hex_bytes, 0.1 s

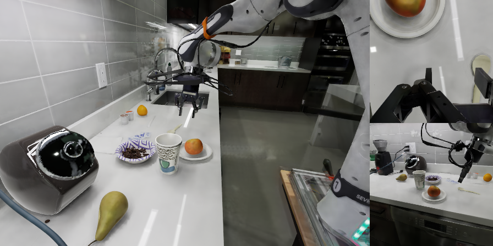R 21 316 812, -11 95 -29, -96 -2 29, 60. Camera 422, 1 40 92, 100 -4 0

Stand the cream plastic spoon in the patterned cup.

77A8587EA7F482A82E53D
